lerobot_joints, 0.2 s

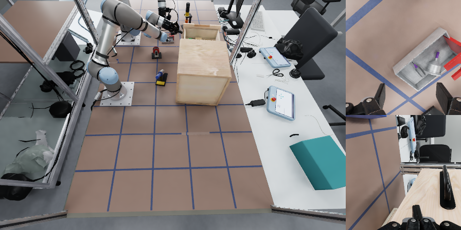R joints 142 -46 89 -183 -152 -53, 537 145 213, 91 -27 -31, 30 -9 95, 0. L joints -49 -84 -133 -69 69 -9, 371 393 102, 4 -42 -91, 79 -54 28, 70. Camera 424 -1124 996, 2 48 -88, 100 -2 2
{"right_j1.pos": 142.0, "right_j2.pos": -46.2, "right_j3.pos": 89.5, "right_j4.pos": -183.1, "right_j5.pos": -152.4, "right_j6.pos": -52.6, "right_grip.pos": 0, "left_j1.pos": -49.5, "left_j2.pos": -83.5, "left_j3.pos": -133.0, "left_j4.pos": -68.9, "left_j5.pos": 69.2, "left_j6.pos": -9.5, "left_grip.pos": 79}

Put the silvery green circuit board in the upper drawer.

{"right_j1.pos": 141.1, "right_j2.pos": -37.4, "right_j3.pos": 80.0, "right_j4.pos": -196.6, "right_j5.pos": -159.6, "right_j6.pos": -65.1, "right_grip.pos": 0, "left_j1.pos": -45.8, "left_j2.pos": -91.1, "left_j3.pos": -126.7, "left_j4.pos": -61.2, "left_j5.pos": 79.0, "left_j6.pos": 7.1, "left_grip.pos": 79}
